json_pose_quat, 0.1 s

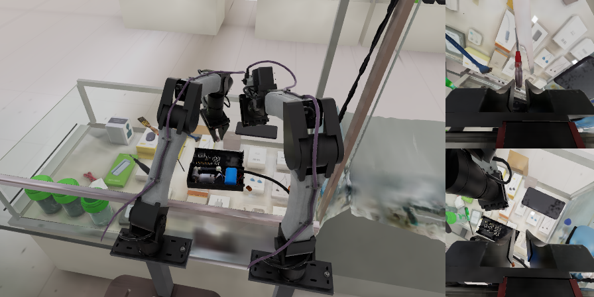R 425 -16 135, 65 36 -67, 41 -91 -8, 25. L 468 98 15, 14 10 -99, 56 -83 0, 24. Camera -370 -74 774, 71 13 -69, 18 -98 0
{"right": {"position": [0.425, -0.016, 0.135], "rotation": [0.123, -0.897, -0.178, -0.384], "gripper": 0.025}, "left": {"position": [0.468, 0.098, 0.015], "rotation": [0.027, -0.952, -0.293, -0.081], "gripper": 0.024}}

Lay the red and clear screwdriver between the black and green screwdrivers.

{"right": {"gripper": 0.027}, "left": {"position": [0.465, 0.101, 0.014], "rotation": [0.027, -0.952, -0.293, -0.080], "gripper": 0.019}}
